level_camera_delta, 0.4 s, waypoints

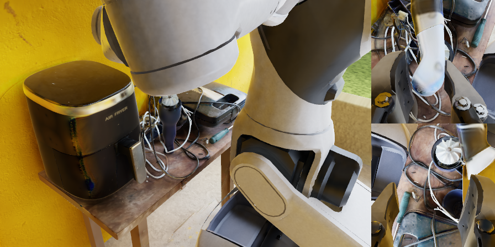R 12 231 875, -27 74 -62, -93 -3 37, 54. L -68 264 761, 19 53 83, 97 1 -22, 27. Camera 619, 0 52 85, 100 0 0

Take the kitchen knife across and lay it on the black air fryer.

R541542497509509509499 L468484467503479501473
